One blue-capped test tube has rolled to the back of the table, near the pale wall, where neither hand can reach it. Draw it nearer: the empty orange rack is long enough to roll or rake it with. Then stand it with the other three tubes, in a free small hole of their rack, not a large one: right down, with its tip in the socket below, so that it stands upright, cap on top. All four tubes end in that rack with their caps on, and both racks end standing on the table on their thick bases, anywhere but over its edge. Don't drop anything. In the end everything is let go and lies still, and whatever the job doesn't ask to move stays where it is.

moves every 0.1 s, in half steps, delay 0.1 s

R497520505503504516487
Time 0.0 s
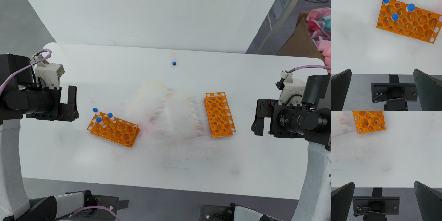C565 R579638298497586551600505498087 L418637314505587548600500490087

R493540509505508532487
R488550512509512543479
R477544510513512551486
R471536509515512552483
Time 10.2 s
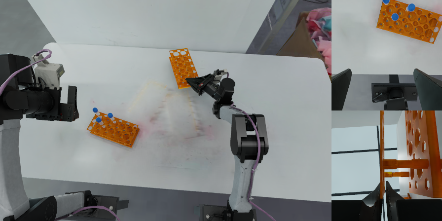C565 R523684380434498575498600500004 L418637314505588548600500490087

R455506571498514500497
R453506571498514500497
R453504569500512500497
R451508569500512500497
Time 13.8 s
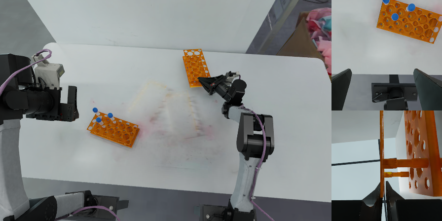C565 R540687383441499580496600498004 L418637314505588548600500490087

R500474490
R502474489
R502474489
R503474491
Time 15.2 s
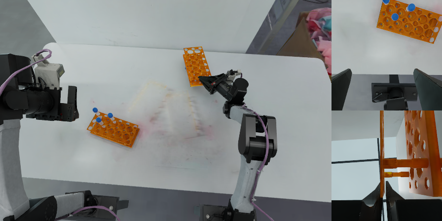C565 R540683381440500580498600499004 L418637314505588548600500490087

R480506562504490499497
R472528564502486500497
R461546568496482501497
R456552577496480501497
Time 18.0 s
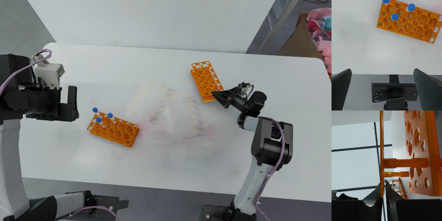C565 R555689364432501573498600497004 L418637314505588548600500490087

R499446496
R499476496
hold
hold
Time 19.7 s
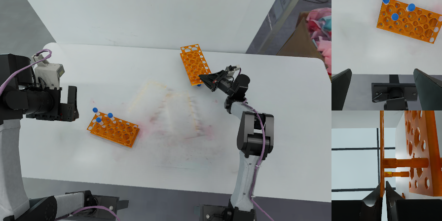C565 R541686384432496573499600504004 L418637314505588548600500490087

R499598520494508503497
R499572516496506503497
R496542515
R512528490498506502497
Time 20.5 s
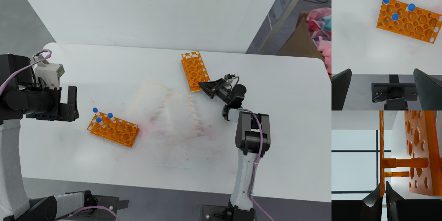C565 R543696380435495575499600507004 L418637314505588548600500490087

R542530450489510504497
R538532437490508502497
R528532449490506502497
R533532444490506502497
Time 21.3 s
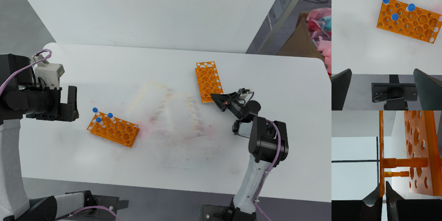C565 R556696364443495582500600505004 L418637314505588548600500490087

R518532440490502504497
R526530437490504502497
R526530428488504502497
R518528440488502502497
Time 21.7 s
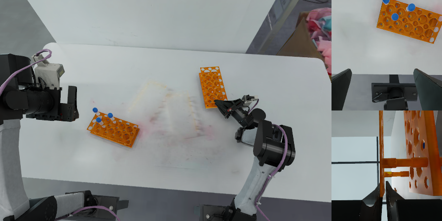C565 R560696354445496584500600505004 L418637314505588548600500490087

R519528436488502502497
R517526424488502502497
R511526435489500504497
R513524433489500504497
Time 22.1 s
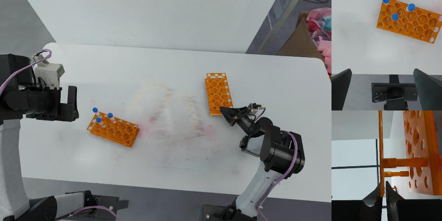C565 R565695345449498586500600503004 L418637314505588548600500490087

R515524424488500502497
R507524434489498504497
R499500460492496503497
R490478479492496503497
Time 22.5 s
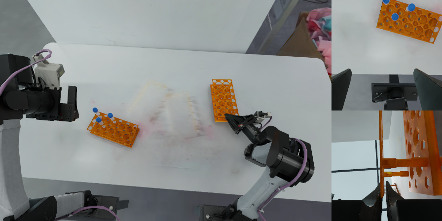C565 R569695337452500588500600500004 L418637314505588548600500490087

R489454486494496503497
R493434493
R495426497
R495426497
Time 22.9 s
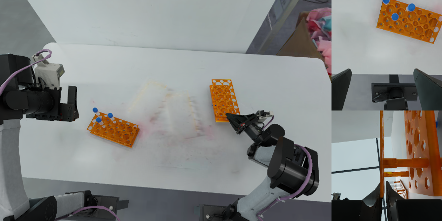C565 R568687335451502587497600496004 L418637314505588548600500490087

R498452498
R498476502
R501496504
R501500504
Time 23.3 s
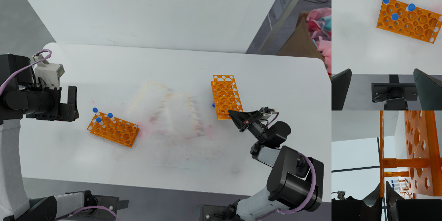C565 R567679334450501587498600497004 L418637314505588548600500490087

R501500504
R501500504
R501500504
R501500506
R501500506
R501500504
R500504502
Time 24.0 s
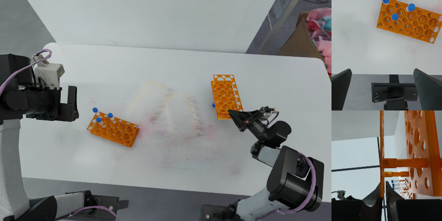C565 R568679334450501587498600498004 L418637314505588548600500490087

R502504502
R502504502
R480526491500490500497
R460550482500482500497
R460552479498480500497
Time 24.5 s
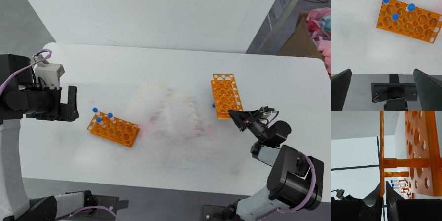C565 R567680334449500586499600499004 L418637314505588548600500490087

R464566478494484503497
R472574478496488503497
R479590481494492503497
R481594483491496506497
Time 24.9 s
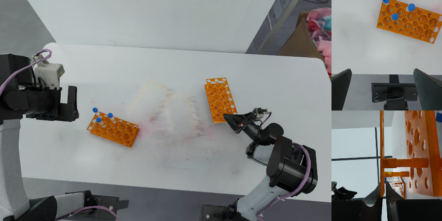C565 R564689333443499582500600501004 L418637314505588548600500490087

R483562485492496503497
R486534488492498503497
R486528513489500506497
R486528537489500506497
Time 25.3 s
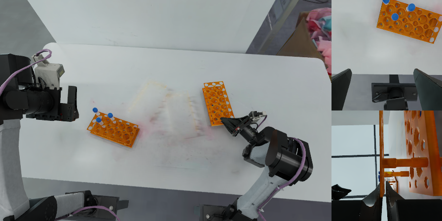C565 R563695333441498581501600503004 L418637314505588548600500490087

R486526557491500508497
R492526568489504508497
R499526575489508508497
R501524579489512508497
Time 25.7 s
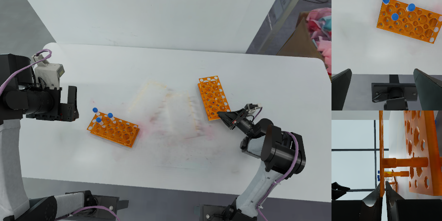C565 R560696341436497577501600506004 L418637314505588548600500490087

R504526581489514508497
R506526582489516508497
R509526586489516506497
R509528586491516506497
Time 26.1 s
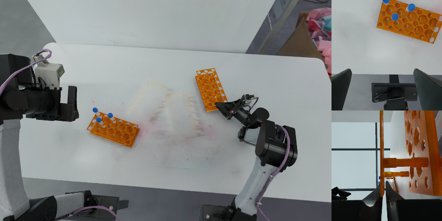C565 R559696354435495576500600506004 L418637314505588548600500490087

R509528529491516506497
R509532472489514506497
R510532431487512504497
R507532410483508505497
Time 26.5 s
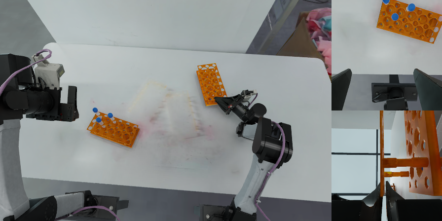C565 R560696359439494579500600508004 L418637314505588548600500490087

R503532422483502505497
R498532419485498505497
R492530406485496505497
R489530415485494505497
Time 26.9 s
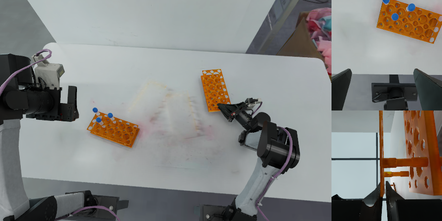C565 R563696349443495582501600507004 L418637314505588548600500490087

R484528407483492505497
R485526399483492505497
R481526412483492505497
R478524406483490507496
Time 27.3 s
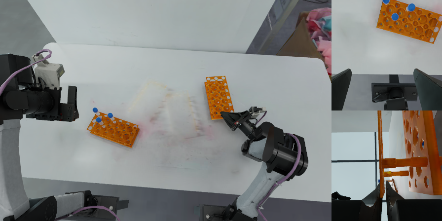C565 R565696339445497583502600504004 L418637314505588548600500490087

R480524398483490507496
R478524410485490507496
R481494438487492506496
R481466461489494506496
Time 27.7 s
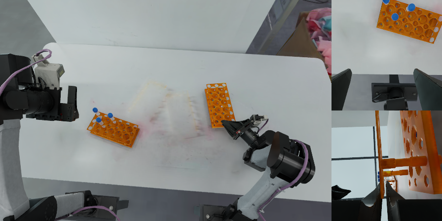C565 R564696329443499582501600502005 L418637314505588548600500490087

R482438469491494506496
R483424474497494505497
R497420494
R510426510
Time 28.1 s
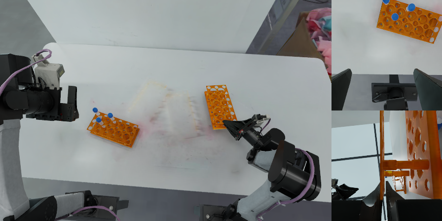C565 R563687326442502581498600496004 L418637314505588548600500490087

R527450538
R540464556
R548480565504498497497
R535502541
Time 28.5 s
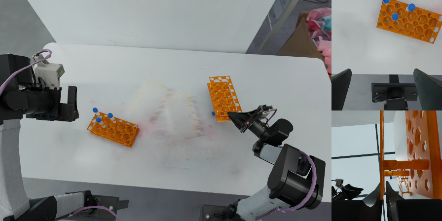C565 R567679333440501580499600498004 L418637314505588548600500490087

R535508541
R539504548
R550502564
R538504542
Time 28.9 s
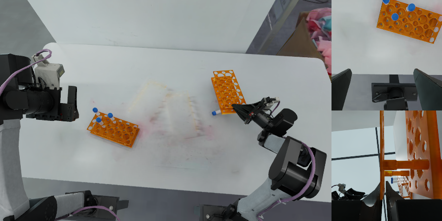C565 R573679343440502580499600497004 L418637314505588548600500490087

R538504542
R543506549
R554506564
R540506542
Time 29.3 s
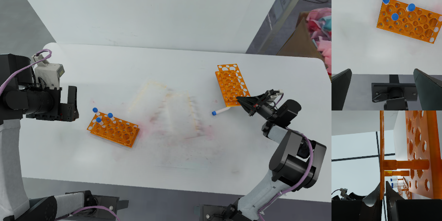C565 R580679352440502580499600497004 L418637314505588548600500490087

R540506542
R543504549498498500497
R552504564
R538506542
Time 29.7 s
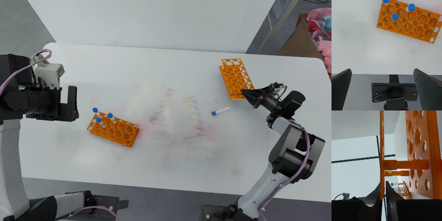C565 R587679361439502580498600496004 L418637314505588548600500490087

R538510542
R541514550
R549520559
R539540548
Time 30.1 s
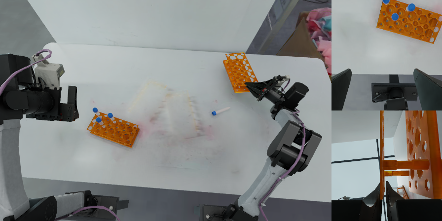C565 R593680371439502579499600496004 L418637314505588548600500490087

R528552536
R519556525
R513544514
R508536509498500502497
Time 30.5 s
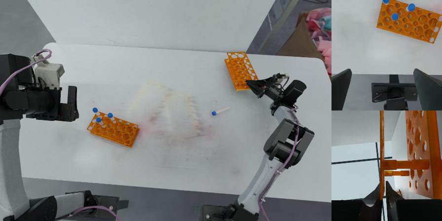C565 R597687377439502579499600497004 L418637314505588548600500490087

R505530507
R503530508
R501530506
R501528504
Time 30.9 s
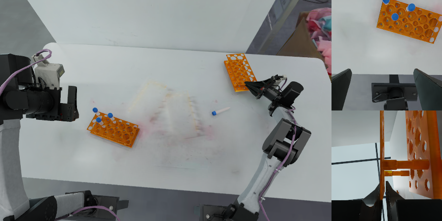C565 R598691378439502579499600497004 L418637314505588548600500490087

R501524504500500502497
R501522506
R501522506
R501518504
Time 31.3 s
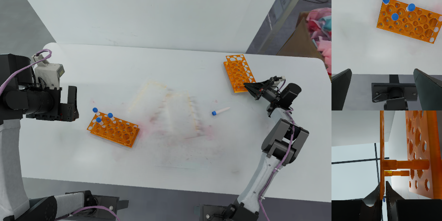C565 R598694379439502579500600498004 L418637314505588548600500490087

R502514502
R502508502
R502506502
R502506502
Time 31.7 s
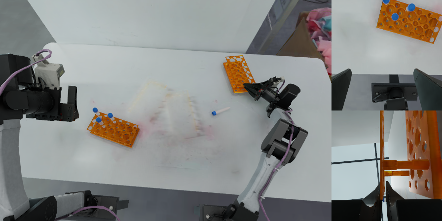C565 R598695379439502579500600498004 L418637314505588548600500490087

R500506502
R500506500
R500504500
hold
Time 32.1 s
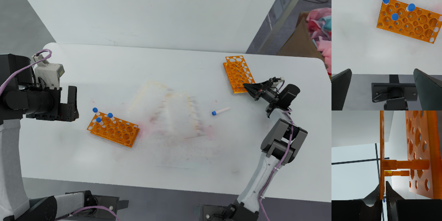C565 R599696379439501579499600497004 L418637314505588548600500490087

hold
hold
R504516487500500500533
R508532476500500500533
